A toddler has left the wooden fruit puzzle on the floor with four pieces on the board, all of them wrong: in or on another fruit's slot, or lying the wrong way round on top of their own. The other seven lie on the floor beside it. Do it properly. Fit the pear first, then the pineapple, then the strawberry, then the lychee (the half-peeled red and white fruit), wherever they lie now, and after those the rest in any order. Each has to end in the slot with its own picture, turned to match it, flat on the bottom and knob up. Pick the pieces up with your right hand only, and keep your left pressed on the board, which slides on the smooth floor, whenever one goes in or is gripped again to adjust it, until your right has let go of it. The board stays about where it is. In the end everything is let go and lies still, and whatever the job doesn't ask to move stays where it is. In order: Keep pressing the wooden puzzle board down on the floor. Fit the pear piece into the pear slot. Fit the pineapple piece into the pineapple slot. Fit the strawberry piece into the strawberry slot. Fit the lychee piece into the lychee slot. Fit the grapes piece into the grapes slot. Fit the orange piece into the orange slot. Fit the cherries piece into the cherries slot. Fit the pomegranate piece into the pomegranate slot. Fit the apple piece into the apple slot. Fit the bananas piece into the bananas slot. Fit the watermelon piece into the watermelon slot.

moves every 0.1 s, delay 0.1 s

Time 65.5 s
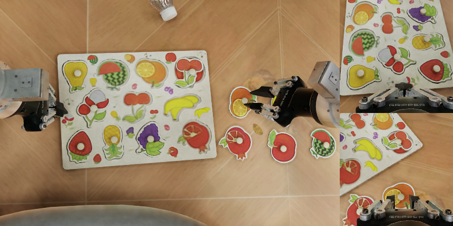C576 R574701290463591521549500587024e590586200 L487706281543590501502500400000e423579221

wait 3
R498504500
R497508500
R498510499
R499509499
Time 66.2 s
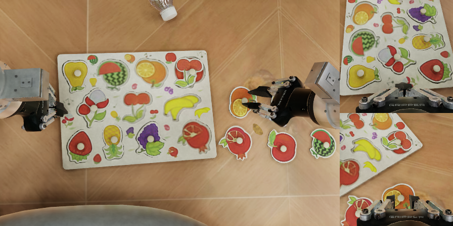C576 R574703291463590521549500587024e589586201 L487706281543590501502500400000e423579221

R500507499
R500505499
R500503499
hold
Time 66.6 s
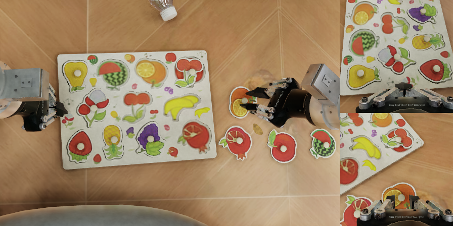C576 R573705291463590521550500587024e588586203 L487706281543590501502500400000e423579221

hold
hold
hold
R500500500500499500484
R500500500500500500484
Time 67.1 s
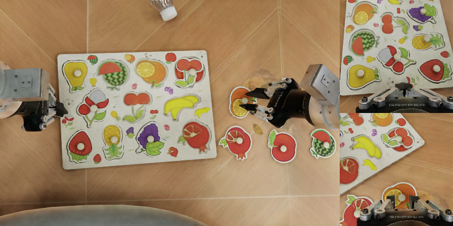C576 R573706291463591521549500587020e587586203 L487706281543590501502500400000e423579221

R500500499499500500488
hold
hold
hold
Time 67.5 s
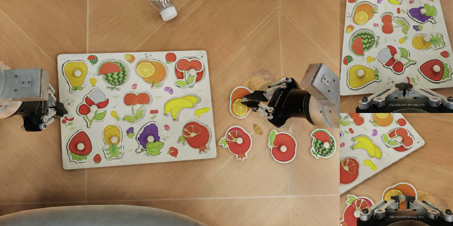C576 R573706291463591521549500587012e588586203 L487706281543590501502500400000e423579221

R500494500500500500506 L499501500
R500487500 L498502499
R495481503500507499500 L498503498
R489478505500514499500 L497503498
R471483508500525499500 L497503498
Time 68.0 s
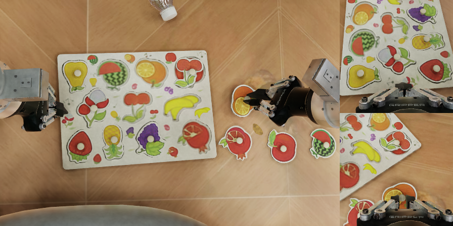C576 R572701291466591522555501583011e587587198 L487706281543590501502501400000e423579221

R460490511499535498500 L498503498
R446495511499540500500 L498503498
R445496513499542501500 L497503498
R447501512505539506500 L497503498
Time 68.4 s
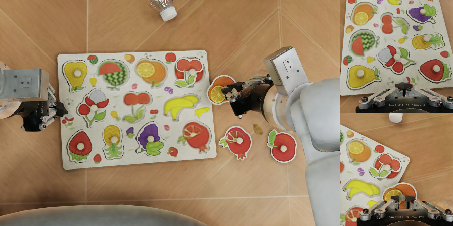C576 R560698296486593533588497547011e572594187 L487706281543590501501501400000e423579221

R460501507506526509500e452503487 L498503498
R491506492500507502500 L498503498
R503500499 L497503498
R502499501 L497503498
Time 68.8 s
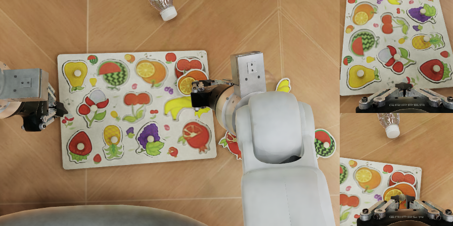C576 R548699298490591541598502521011e550597183 L487706281543590501501501400000e423579221

R502499501 L498503498
R502499501 L498503498
L497503498
L497503498
L498503498
L498503498
L497503498
L497503498
L498503498
L498503498
R495499502504509499500 L497503498
R490498503508519499500 L497503498
R474501499504526499500 L498503498
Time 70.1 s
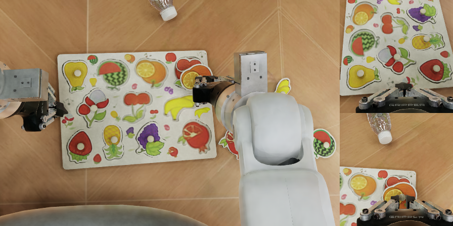C576 R548697300495589546600501510011e550597183 L487706281543590501501501400000e423579221

R466501500500530500500 L498503498
R459499506495530501500 L497503498
R458500507491529502500 L497503498
R465499509490521502500e502490557 L498503498
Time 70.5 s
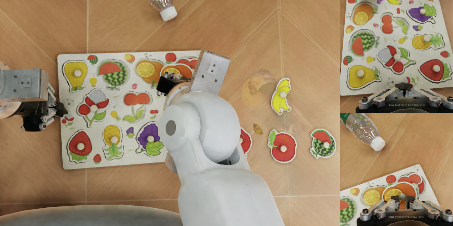C576 R538698300513590542594502467011e550597187 L487706281543590501501501400000e423579221

R472500510489513503500e502487554 L498503498
R487505507492506502500 L497503498
R495509505494502501500 L497503498
R497514498496500501500e505493518 L498503498
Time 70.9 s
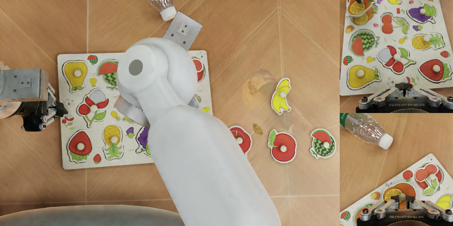C576 R528699303515595527587501450011e550593205 L487706281543590501501501400000e423579221

R499513500e507495514 L498503498
R503508499 L497503498
R502504498 L497503498
L498503498
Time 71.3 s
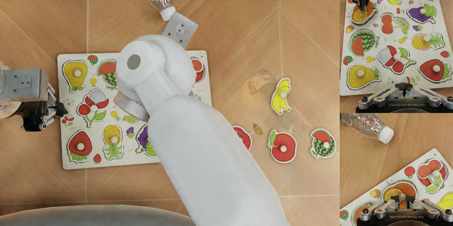C576 R527702303514596525587500450011e552591210 L487706281543590501501501400000e423579221

L498503498
L497503498
L497503498
L498503498
L498503498
L497503498
L497503498
L498503498
L498503498
L497503498
R500500501500501500500 L498503498
R501501501501502501500 L498503497
R500503501 L498503497
R500505499e509496508 L498503497
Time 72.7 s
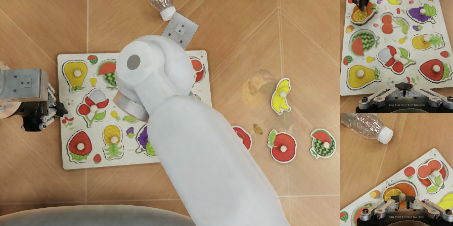C576 R527703303514596526586501449011e552591210 L487706281543590501501501400000e423579221

R502504500e511495511 L498503497
R507501505500498498500 L498503497
R505501504 L498503497
R503502502 L498503497
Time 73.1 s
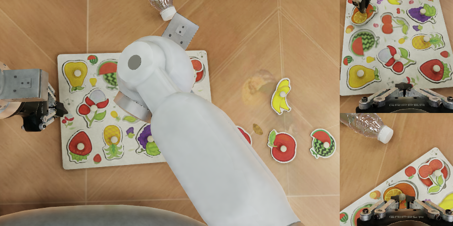C576 R528704304514596526586501449011e554590213 L487706281543590501501501400000e423579221

R501501501 L498503497
Re504498504 L498503497
Re504498504 L498503497
L498503497
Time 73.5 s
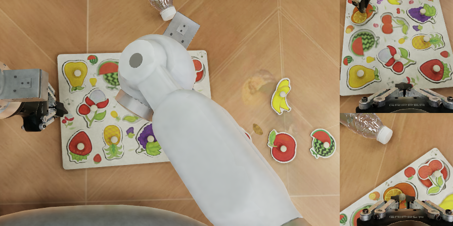C576 R528704304514596525586501449012e555589214 L487706281543590501502501400000e423579221

L498503497
L498503497
L498503497
L498503497
L498503497
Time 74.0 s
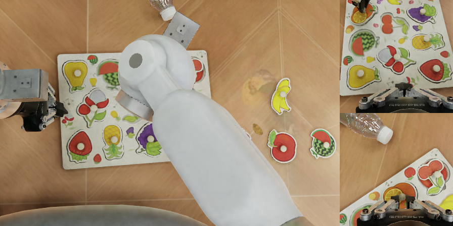C576 R528705304514596525586501449012e555589214 L487706281543590501502501400000e423579221

L498503497
L498503497
L498503497
L498503497
R501500500500500500514 L498503497
R501500500500500500514 L498503497
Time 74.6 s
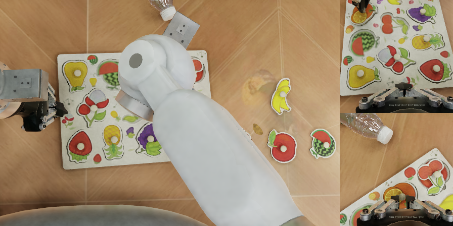C576 R528705304514596526586501449013e555589214 L487706281543590501502501400000e423579221

R500500500500500500511 L498503497
L498503497
L498503497
L498503497
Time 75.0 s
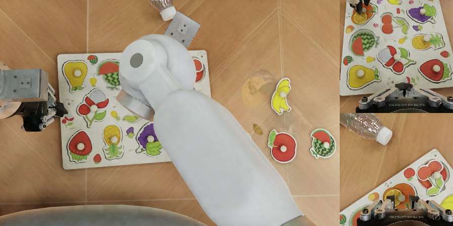C576 R528704304514596526586501449024e556589214 L487706281543590501502501400000e423579221

L498503497
R499496499 L498503497
R500491499 L498503497
R508488499500498499500 L498502498
R517486500501496499500 L499501498
R529491501502493499500e540498494 L499501499
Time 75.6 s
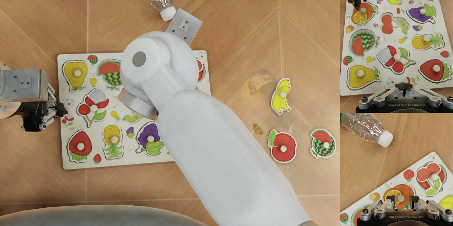C576 R529701304514595526587501451025e559589213 L487706281543590501502501400000e423579221

R538496500502490499500e547494495 L500500499
R543501501503489497500
R536504501503491498500
R523507497501494499500
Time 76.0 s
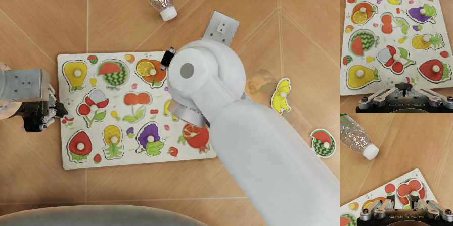C576 R544699306511594532593502464025e574588211 L487706281543590501502500400000e423579221

R516507497500496499500
R506504498e507496504
R505502498e505497504
R503500501
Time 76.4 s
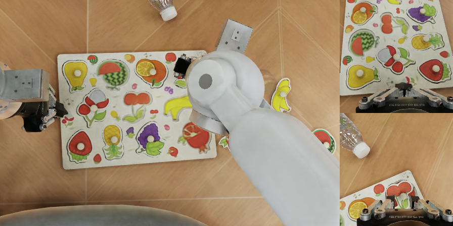C576 R547701305510594533594501467025e578587210 L487706281543590501502500400000e423579221

R502500500
R502500500
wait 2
R501504500 L499501499
R501508500 L498502499
R499509500 L498503498
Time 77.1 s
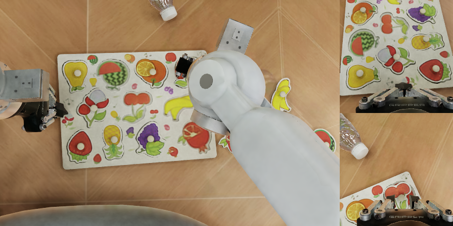C576 R548702305510594533594501467025e578586211 L487706281543590501502500400000e423579221

R498509500 L498503498
R498506500 L498503498
R499504499 L498503498
R499502500e501497506 L498503498
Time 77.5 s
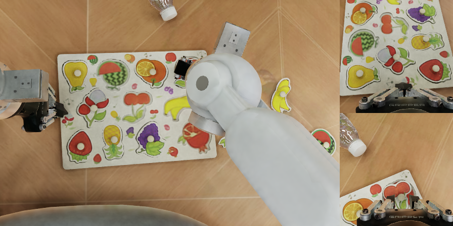C576 R548705305511594533594501467025e576586212 L487706281543590501501501400000e423579220

R498501501e502497506 L498503498
L498503498
L498503498
L498503498
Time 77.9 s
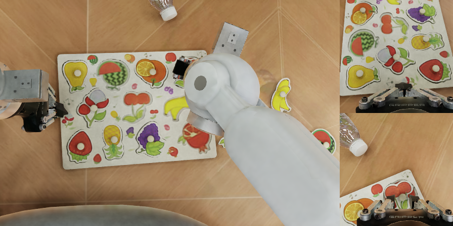C576 R547705305510594533594501467025e577586213 L487706281543590501501501400000e423579220

L498503498
L498503498
L498503498
L498503498
L498503498
L498503498
L498503498
L498503498
R500500500500500500484 L498503498
R500500500500500500484 L498503498
R500500500500500500488 L498503498
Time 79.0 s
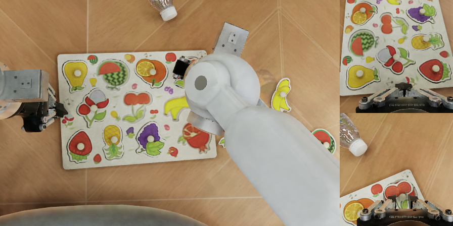C576 R547705305510594533594501467016e577586213 L487706281543590501501501400000e423579220

L498503498
L498503498
L498503498
R500494500500500500505 L498503498
R500488500 L498503497
R492483495 L498503497
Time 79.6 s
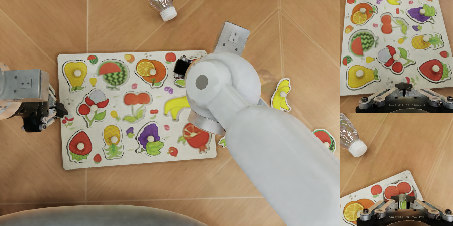C576 R548704305511594533594501467012e578586213 L487706281543590501501501400000e423579220

R485481490498499501500 L498503497
R470486481497497502500 L498503497
R462491476496497502500 L498503497
R455498469495496502500 L498503497
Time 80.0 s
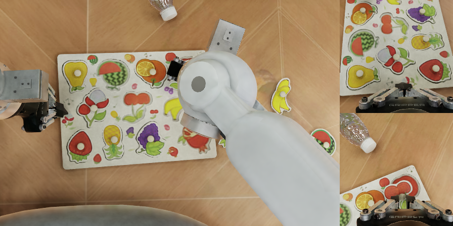C576 R542698300510595530595500468012e579586210 L487706281543590501501501400000e423579220

R452499470495496502500e490504497 L498503497
R459501473496497502500e492502500 L498503497
R467501480497497501500 L498503497
R479505488 L498503497
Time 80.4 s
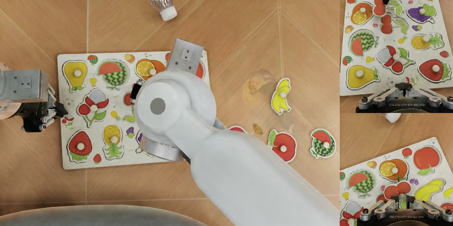C576 R526698289507597524596500472012e576588209 L487706281543590501501501400000e423579220

R485510492 L498503497
R495513494 L498503497
R498513496e499498506 L498503497
R499508498e501497506 L498503497
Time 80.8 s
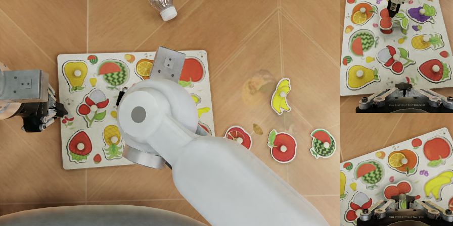C576 R521701287506597523596501473012e573589209 L487706281543590501501501400000e423579220

R501502500 L498503497
L498503497
L498503497
L498503497
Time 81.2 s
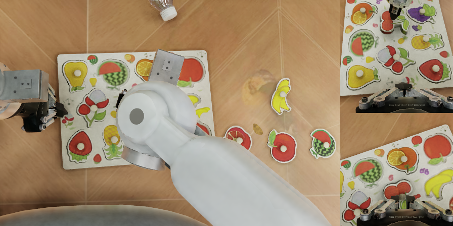C576 R522703286507597523596500473012e573588210 L487706281543590501501501400000e423579220

L498503497
L498503497
L498503497
L498503497
L498503497
L498503497
L498503497
L498503497
R500501500500499501500 L498503497
R500502500 L498503497
R501504499 L498503497
R500505499 L498503497
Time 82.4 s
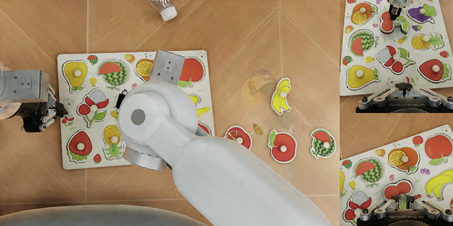C576 R522703286506597523596501474012e573588210 L487706281543590501501501400000e423579220

R500504501 L498503497
R499503503e500496509 L498503497
R499502504e501495510 L498503497
R501501504 L498503497
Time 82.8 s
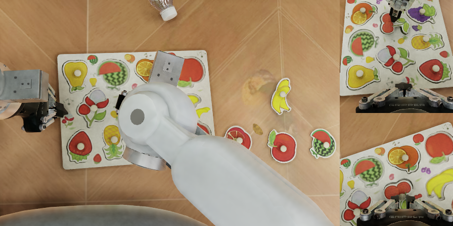C576 R521704287505597523596501474012e573588211 L487706281543590501501501400000e423579220

R501501502 L498503497
L498503497
L498503497
L498503497
L498503497
L498503497
L498503497
L498503497
L498503497
L498503497
L498503497
L498503497
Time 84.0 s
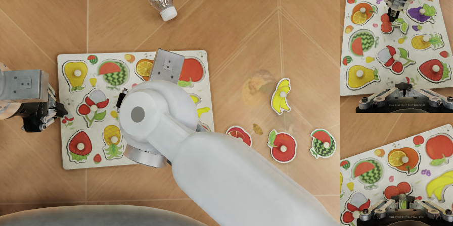C576 R522705287505597523597501474012e573587213 L487706281543590501501501400000e423579220

L498503497
R500500500500499500514 L498503497
R500500500500499500514 L498503497
R501500500500500499511 L498503497
L498503497
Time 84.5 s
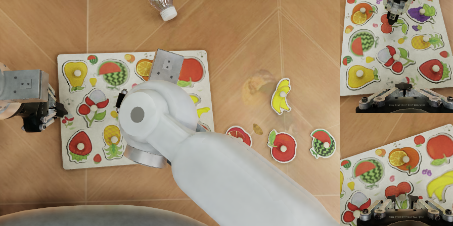C576 R522705287505597523597501474023e573587213 L487706281543590501501501400000e423579220

L498503497
L498503497
L498503497
R500495500 L498503497
R500491500 L498503497
R508487497500501501500 L498502497
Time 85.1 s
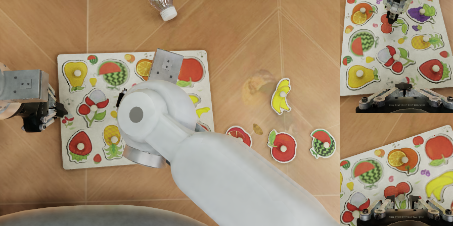C576 R522703287506597523597500474025e574587212 L487706281543590501501501400000e423579220

R519486493501502500500 L499501498
R539490486502505499500 L499501499
R550495481503508499500 L500500499
R562499477503509499500
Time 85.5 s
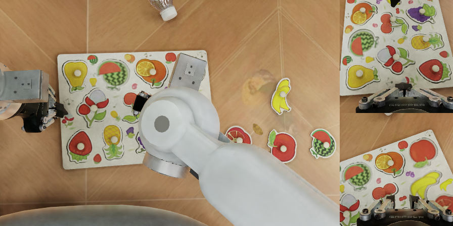C576 R531699285508596526595501469025e583586208 L487706281543590501502501400000e422579220

R563500476503509499500
R563501477503509499500
R560502477502508498500
R552504480502507498500e521493471
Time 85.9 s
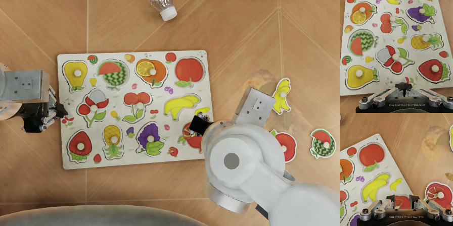C576 R556699277512595529591501458025e598582196 L487706281543590501502500400000e422579220

R542506484502506499500e514495475
R526507488501505500500
R517507492
R507504497
